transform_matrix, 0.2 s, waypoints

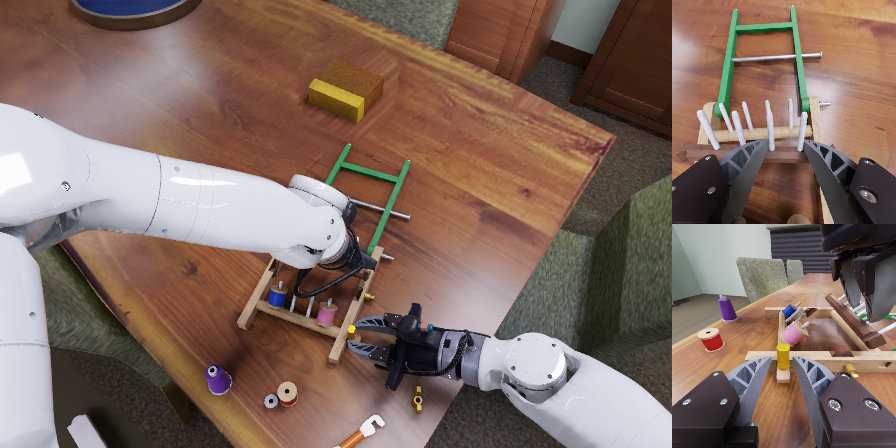R 399 69 42, 7 93 -37, 100 -7 0, 25. L 526 133 74, 44 -5 -90, -14 -99 -1, 36. Camera 84 6 804, 56 18 -81, 30 -95 0
right matrix: 0.028 0.997 0.067 0.399 0.364 -0.072 0.929 0.069 0.931 -0.002 -0.365 0.042; gripper: 0.025
left matrix: 0.889 -0.138 0.436 0.526 -0.129 -0.990 -0.051 0.133 0.439 -0.011 -0.899 0.074; gripper: 0.036

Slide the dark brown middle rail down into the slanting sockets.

right matrix: 0.028 0.997 0.066 0.399 0.364 -0.072 0.929 0.068 0.931 -0.002 -0.365 0.042; gripper: 0.026
left matrix: 0.904 -0.059 0.423 0.515 -0.054 -0.998 -0.026 0.141 0.424 0.001 -0.906 0.064; gripper: 0.000
